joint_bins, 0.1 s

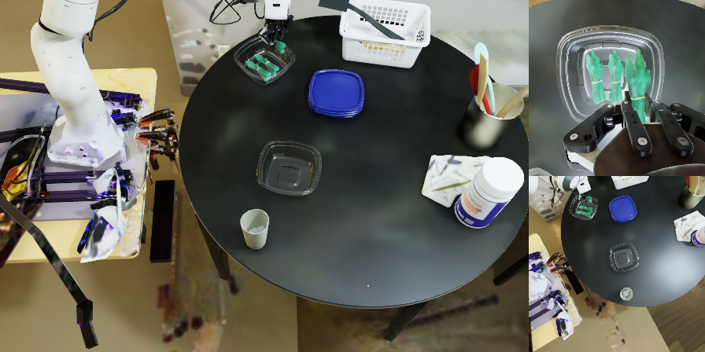R joints 25 27 5 -110 -2 137 79, 545 298 92, -1 0 -100, 75 66 -1, 23. Camera 464 -888 1241, 2 51 -86, 100 -4 -1

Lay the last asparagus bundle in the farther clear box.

128 133 128 128 128 132 128 1
